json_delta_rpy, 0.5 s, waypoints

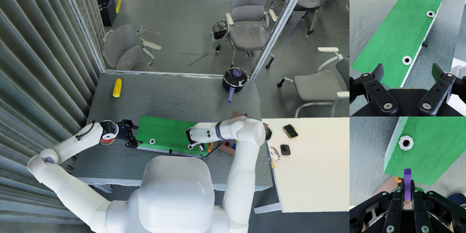R 400 -144 217, 27 -25 -93, 91 38 17, 12. L 395 175 259, 22 -58 -79, -94 -35 0, 86. Camera -22 -19 1273, 47 2 -88, 5 -100 1

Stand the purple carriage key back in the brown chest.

{"right": {"position": {"x": 58.4, "y": -136.5, "z": -7.7}, "rotation": {"roll": -1.4, "pitch": 5.1, "yaw": 33.1}, "grip": 0.00}, "left": {"position": {"x": 0.1, "y": 0.2, "z": 0.0}, "rotation": {"roll": 0.1, "pitch": 0.0, "yaw": 0.0}}}
